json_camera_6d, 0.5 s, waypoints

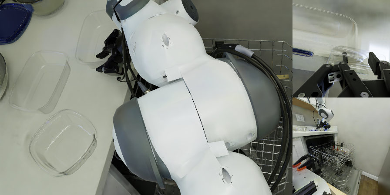R -133 -102 1078, -68 30 67, 4 93 -37, 41. Camera 856, -26 -51 -82
{"arm": {"position": [-0.133, -0.102, 1.078], "rotation": [0.728, 0.224, 0.648, 0.045, 0.928, -0.371], "gripper": 0.041}}

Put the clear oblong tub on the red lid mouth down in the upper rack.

{"arm": {"position": [-0.132, -0.103, 1.077], "rotation": [0.726, 0.225, 0.650, 0.044, 0.928, -0.370], "gripper": 0.000}}
